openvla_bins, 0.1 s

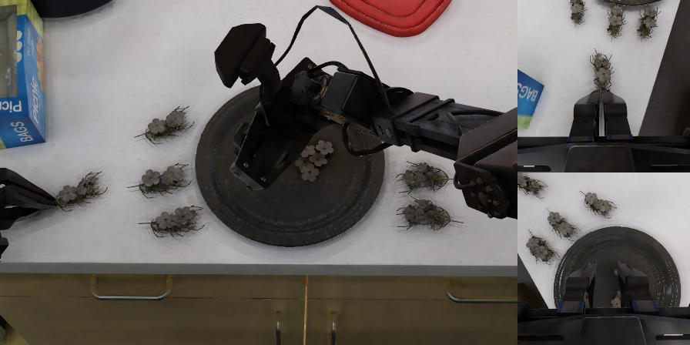R -10 -36 934, -44 13 89, 50 -79 36, 29. L -250 35 946, 72 6 69, 37 81 -45, 3. Camera 852, -4 -48 -88

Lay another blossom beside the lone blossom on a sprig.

135 127 130 127 128 128 110 128 128 128 128 128 128 0
